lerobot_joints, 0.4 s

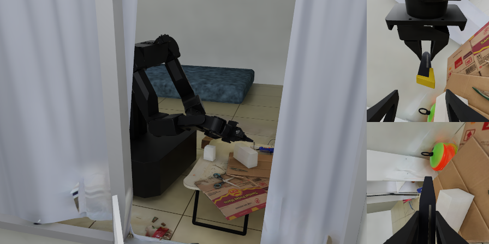R joints -33 4 -7 -72 -56 -18 66, 717 -171 188, 62 62 -49, -16 -51 -85, 19. L joints 29 1 -66 71 -38 26 -35, 610 -126 188, 95 -31 0, -16 -51 -84, 55. Torso joints 300. Base. Camera 1121 -1674 827, -40 85 -34, 90 43 0
{"right_j1.pos": -32.9, "right_j2.pos": 3.8, "right_j3.pos": -6.9, "right_j4.pos": -71.6, "right_j5.pos": -56.0, "right_j6.pos": -17.7, "right_j7.pos": 66.2, "right_grip.pos": 19, "left_j1.pos": 28.8, "left_j2.pos": 0.8, "left_j3.pos": -66.2, "left_j4.pos": 71.2, "left_j5.pos": -38.1, "left_j6.pos": 26.1, "left_j7.pos": -35.5, "left_grip.pos": 55, "t1.pos": 300.0, "forward.pos": 0.0, "left.pos": 0.0, "turn_left.pos": 0.0}

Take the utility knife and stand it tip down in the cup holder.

{"right_j1.pos": -32.9, "right_j2.pos": 3.8, "right_j3.pos": -6.9, "right_j4.pos": -71.6, "right_j5.pos": -56.0, "right_j6.pos": -17.7, "right_j7.pos": 66.2, "right_grip.pos": 12, "left_j1.pos": 29.0, "left_j2.pos": 1.3, "left_j3.pos": -66.2, "left_j4.pos": 67.4, "left_j5.pos": -36.9, "left_j6.pos": 26.7, "left_j7.pos": -32.4, "left_grip.pos": 54, "t1.pos": 300.0, "forward.pos": 0.0, "left.pos": 0.0, "turn_left.pos": 0.0}
